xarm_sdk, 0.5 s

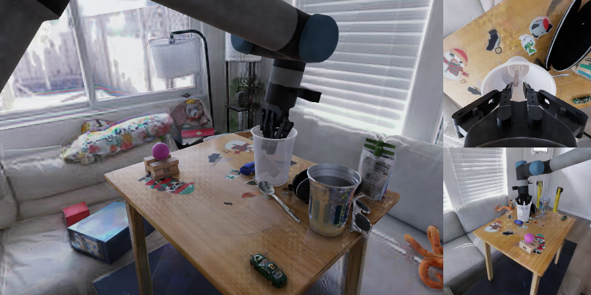R 694 -51 102, -18 9 -98, -46 -89 0, 25. Camera 126 -455 388, 65 66 -39, 71 -71 -2
arm.set_servo_cartesian([693.8, -51.4, 102.5, 179.9, 12.0, -27.4])
arm.set_gripper_position(250)

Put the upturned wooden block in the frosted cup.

arm.set_servo_cartesian([692.0, -50.6, 130.2, 180.2, 12.4, -27.4])
arm.set_gripper_position(235)
